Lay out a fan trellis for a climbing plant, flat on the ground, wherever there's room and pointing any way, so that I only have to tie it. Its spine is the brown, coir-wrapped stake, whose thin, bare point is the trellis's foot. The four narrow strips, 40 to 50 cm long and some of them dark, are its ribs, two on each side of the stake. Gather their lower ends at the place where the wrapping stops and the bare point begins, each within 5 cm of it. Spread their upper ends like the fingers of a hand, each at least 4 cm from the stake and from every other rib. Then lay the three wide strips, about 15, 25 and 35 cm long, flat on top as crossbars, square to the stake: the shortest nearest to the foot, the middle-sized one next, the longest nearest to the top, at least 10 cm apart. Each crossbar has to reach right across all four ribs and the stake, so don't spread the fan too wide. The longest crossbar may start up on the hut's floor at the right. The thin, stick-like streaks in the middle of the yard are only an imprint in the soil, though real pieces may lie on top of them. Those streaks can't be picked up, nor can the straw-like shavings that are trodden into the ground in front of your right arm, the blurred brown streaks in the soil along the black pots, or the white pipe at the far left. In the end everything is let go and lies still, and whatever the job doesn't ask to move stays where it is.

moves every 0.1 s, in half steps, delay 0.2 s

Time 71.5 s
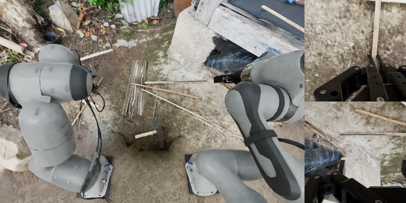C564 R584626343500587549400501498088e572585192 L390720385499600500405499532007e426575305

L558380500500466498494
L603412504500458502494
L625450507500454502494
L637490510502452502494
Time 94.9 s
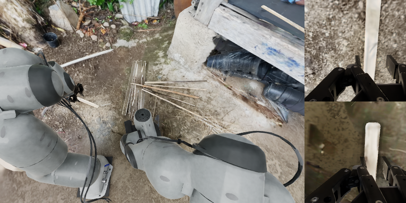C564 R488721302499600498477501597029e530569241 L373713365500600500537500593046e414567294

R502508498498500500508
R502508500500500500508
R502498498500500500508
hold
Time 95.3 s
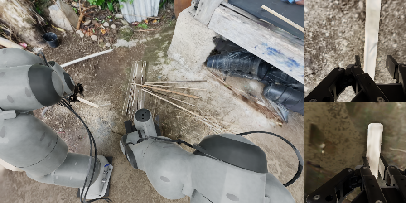C564 R488721302499600498477501597024e530569241 L373713365500600500537500593046e414567294

R502496498e506496502
R502498498
hold
hold
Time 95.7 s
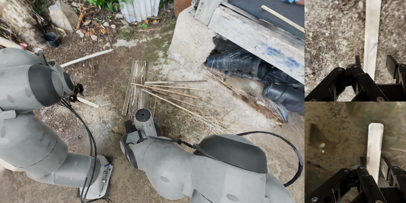C564 R488721302499600498477501597029e530569241 L373713365500600500537500593046e414567294

hold
hold
hold
hold
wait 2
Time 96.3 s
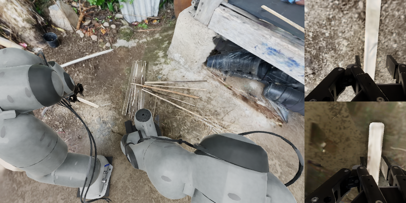C564 R488721302499600498477501597029e530569241 L373713365500600500537500593046e414567294

R500498500
R500496500
R500496498
hold
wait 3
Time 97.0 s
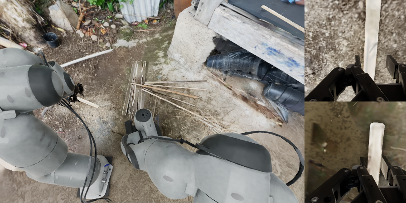C564 R488721302499600498477501597029e531568241 L373713365500600500537500593046e414567294

hold
R500502502
R500502502500500500471
R500502502500500500471
R498502500500500500475
R498502500500500500480
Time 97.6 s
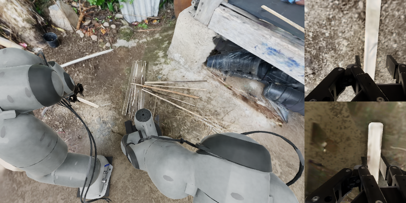C564 R488721302499600498477501597020e531568241 L373713365500600500537500593046e414567294

R498502500500500500480
R498502500500500500480
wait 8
R498470500
R498438500
R504400522498486500490
R514386549498472498490
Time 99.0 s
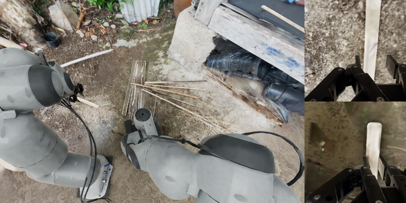C564 R488717303499600499476500597020e533567241 L373713365500600500537500593046e414567294

R518404605500460498490e539484509
R516422633498450500490e520486553
R520466631496460498490
R512502579496476500490
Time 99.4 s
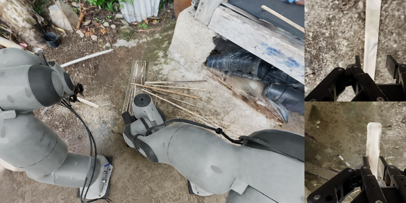C564 R489699316499600500456500590020e546561244 L373713365500600500537500593046e414567294

R500506558500480500490
R502502556502478498490
R509498596500470500490
R510498576498478500490
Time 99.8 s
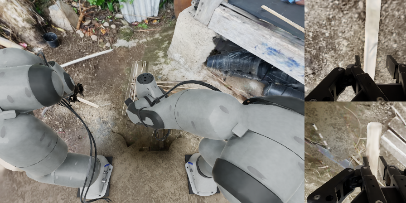C564 R491697334499600498439501579020e547560260 L373713365500600500537500593046e414567294

R508502588496474500490
R504504608500462500490
R517504649498458500490
R513504645496456502490
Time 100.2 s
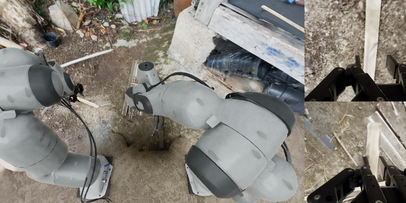C564 R493697352500600499423501564020e537565265 L373713365500600500537500593046e414567294

R502508634496456502490
R507542618498460502490e444580580
R508568604498464500490e450588582
R498570554500480500490
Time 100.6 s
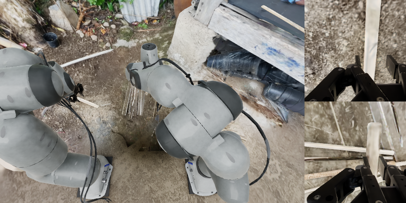C564 R497699382500600497407501536020e524578280 L373713365500600500537500593046e414567294

R493554519
R496516498
hold
R502496502
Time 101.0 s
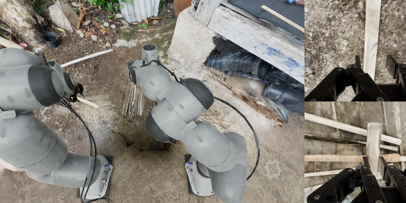C564 R498712392501600497403501525020e517590291 L373713365500600500537500593046e414567294

R500496500
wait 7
R502512500
R504522500
R502528502
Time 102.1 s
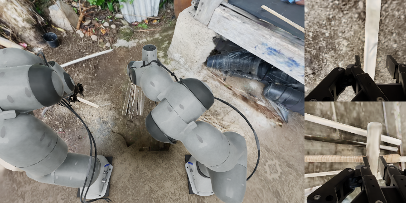C564 R498712391500600497403501525020e517590291 L373713365500600500537500593046e414567294

R500526506
R498518504
R498514504
R498508504500498502516
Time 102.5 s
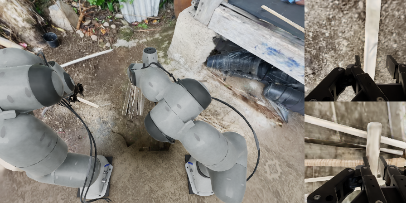C564 R498716391500600497403501525020e517591291 L373713365500600500537500593046e414567294

R498502504500498502516
R500500504500500500516
R498500502500500500508
R498488500
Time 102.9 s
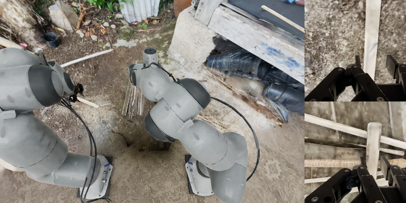C564 R498717391500600497403500524032e517592292 L373713365500600500537500593046e414567294

R500472502
R502450500
R502440498
R502444496
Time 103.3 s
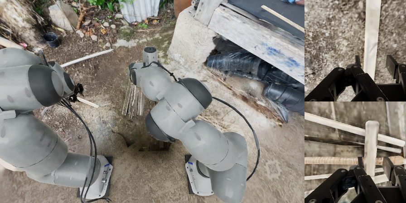C564 R498714392499600497403500524036e517590291 L373713365500600500537500593046e414567294

R502450498
R502474498
R502492498e493502492
R502504500e490508497
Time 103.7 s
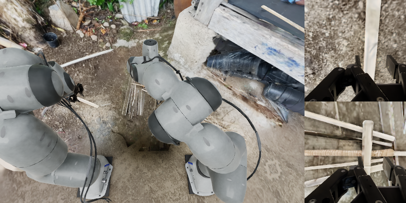C564 R498703392499600497403500524036e520586289 L373713365500600500537500593046e414567294

hold
hold
hold
hold
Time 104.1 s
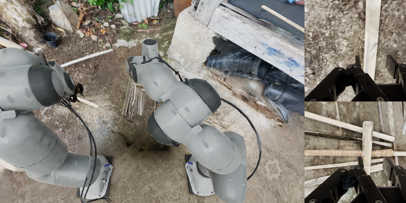C564 R498703392500600497403500524036e519586288 L373713365500600500537500593046e414567294

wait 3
L500506500
L500512500
L500518500
L498518502
L498516502
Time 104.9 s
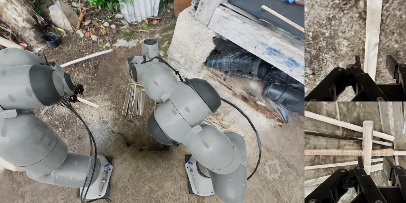C564 R498702392500600497403500524036e519586288 L373715365500600500537500593046e414567295

L498514504
L500516504
L498512504500502498500e484504505
L498510502e482504503
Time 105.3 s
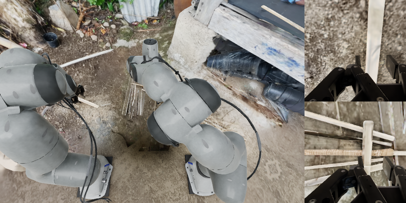C564 R498702392500600497403500524036e519586288 L373718365500600500537500593046e414569297

L496508500
L500508502
L504508504
L498508502
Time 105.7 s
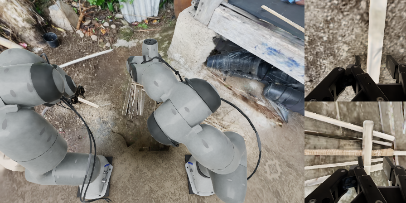C564 R498702392500600497403500524036e519586288 L373720365501600500538500592046e412570298

L500506502
L500508502
L500508504
L498506504e484502501
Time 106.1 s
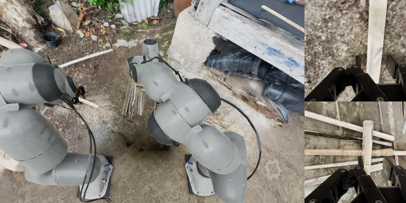C564 R498702392500600497403500524036e519586288 L373721365500600500538500592046e412570299

L498508502e482502501
L498510498
L500500500
L500500500
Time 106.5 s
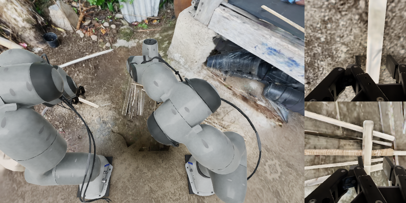C564 R498702392500600497403500524036e519586288 L373721365500600500538500592046e411570299

hold
hold
L500498500
L500496500
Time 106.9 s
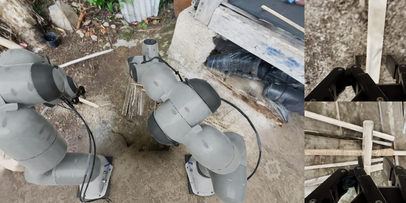C564 R498702392500600497403500524036e519586288 L373721365500600500538500592046e411570299

L500496500500500500460
L500498500500500500460
L500500498500500500460
L500500500500500500468
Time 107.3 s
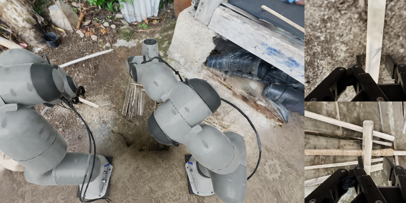C564 R498702392500600497403500524036e519586288 L373721365500600500538500592038e411570299

L500500500500500500476
L500500500500500500477
L500500500500500500477
hold
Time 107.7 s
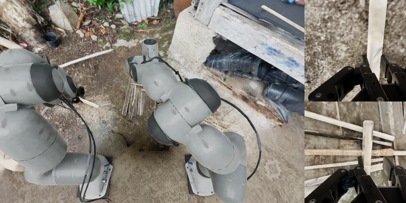C564 R498702392500600497403500524036e521584287 L373721365501600500538500592023e411569297

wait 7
R523478490 L502470500
R547454481 L502438500
R579420462500494498511 L530398502500488498490
R593406453500488498511 L554386502498474498490
R600404449500486496508 L597416507498466500490
R601408450500486496500e598426441 L619452511498462502490
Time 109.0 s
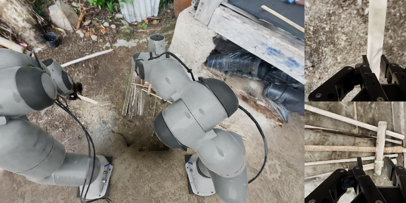C564 R509691388501600497402501521043e527577282 L376706366501600500532499595023e412564288

R601406452502488496500e622432443 L633490512500462502490
R573422463502490498500 L636498516500462500490
R558446466500492498500 L575498509500478500490
R566446467500492496500e494492440 L577498510500478500490
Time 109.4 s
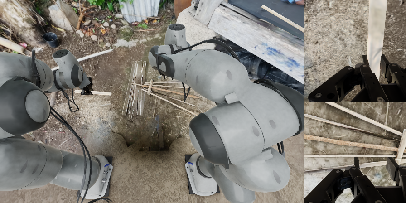C564 R529672380503600498401503512047e545563271 L402697368501600500505500600023e416559277

R550452474502494496500e453504437 L541498507500482500490
R562432467502492498500 L591500511500478500490
R581430460500488498500 L607500514500466500490
R609408456500486498500 L642500518500462500490
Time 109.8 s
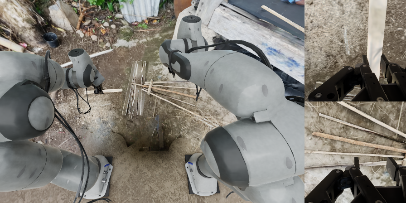C564 R541660374505600499400505507047e549560260 L417697370501600500489500599023e419560277

R599408453502486496500 L644502520500460500490
R595416453502488496500 L628502519500460500490
R601416454500488498500 L632500518500462498490
R601414454500486498500 L638500518500462498490
